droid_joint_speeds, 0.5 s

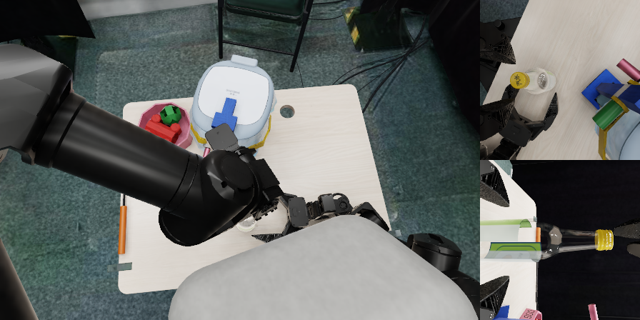R joints -20 -25 73 -41 -48 -60 62, 261 3 71, 0 100 0, 100 0 0, 92. L joints 62 164 60 -135 -148 -39 47, 258 4 231, 0 0 -100, 41 -91 0, 50. Camera 153 33 914, 31 -3 -95, -9 -100 0

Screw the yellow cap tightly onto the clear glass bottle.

[0.00, 0.00, 0.00, 0.00, 0.00, 0.00, 0.00, 0.00, -0.29, -0.32, 0.09, -0.18, 0.07, 0.16, 0.23, 0.45]
